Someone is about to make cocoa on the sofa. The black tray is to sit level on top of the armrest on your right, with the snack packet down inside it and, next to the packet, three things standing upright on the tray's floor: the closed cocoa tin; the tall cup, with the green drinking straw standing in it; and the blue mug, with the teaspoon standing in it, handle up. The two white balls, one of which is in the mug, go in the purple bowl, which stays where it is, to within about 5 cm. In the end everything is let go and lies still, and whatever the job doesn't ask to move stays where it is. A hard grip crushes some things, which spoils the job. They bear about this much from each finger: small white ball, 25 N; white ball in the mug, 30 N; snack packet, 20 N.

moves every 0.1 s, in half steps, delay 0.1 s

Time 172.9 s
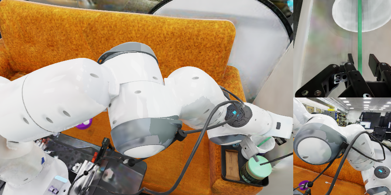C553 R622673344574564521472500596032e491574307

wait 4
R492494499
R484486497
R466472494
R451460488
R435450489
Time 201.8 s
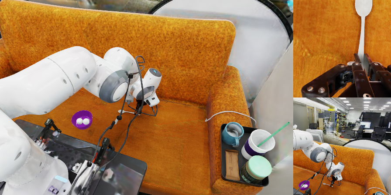C553 R479767421469595491510513599012e456616361

R509472511
R513462513
R517454517
R520444522498496494490
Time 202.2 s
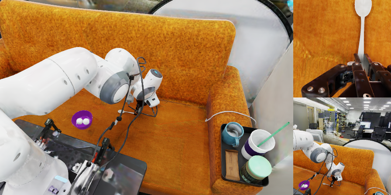C553 R478767421467594492511513598012e457616360

R524436526498494494490
R528428528499494492490
R532418532499492490490
R535410537499490488490
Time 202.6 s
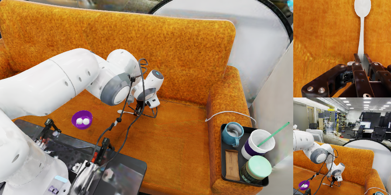C553 R478766421464593492513513598012e458617359

R539400539499490488490
R543392543499488486490
R545392545497486484490
R547392546497486482490e491402539
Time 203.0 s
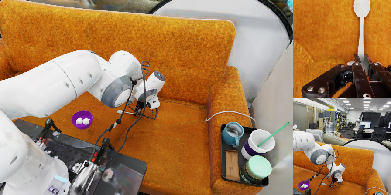C553 R477766420460591494516513598012e460617358

R549392546498482478490e487400543
R551394548498482476490e485400547
R552394550496480474490e482398549
R554394550496478472490e478398551
